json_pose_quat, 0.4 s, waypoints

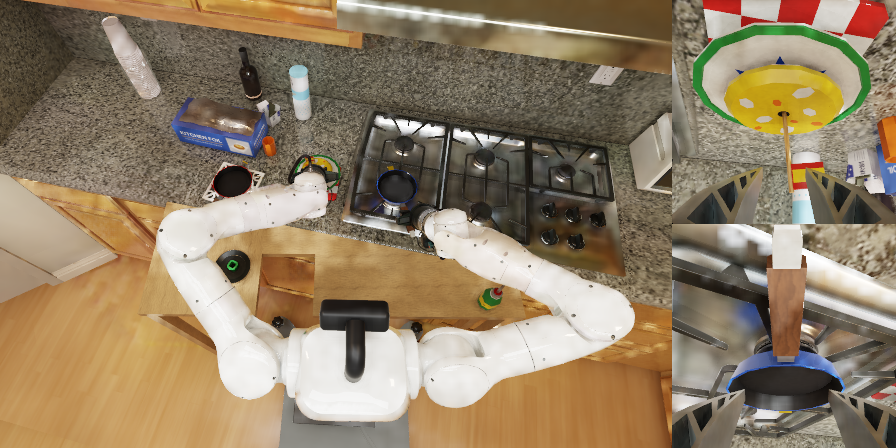R 477 -183 111, 64 15 -75, -22 98 0, 50. L 602 121 133, 75 6 -66, -8 100 -1, 25. Camera -111 20 1102, 47 3 -88, 3 -100 -1
{"right": {"position": [0.477, -0.183, 0.111], "rotation": [0.349, -0.104, 0.931, 0.040], "gripper": 0.050}, "left": {"position": [0.602, 0.121, 0.133], "rotation": [0.410, -0.040, 0.911, 0.014], "gripper": 0.025}}

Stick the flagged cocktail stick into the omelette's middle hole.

{"right": {"rotation": [0.349, -0.104, 0.930, 0.040]}, "left": {"position": [0.590, 0.119, 0.143], "rotation": [0.410, -0.038, 0.911, 0.013], "gripper": 0.026}}
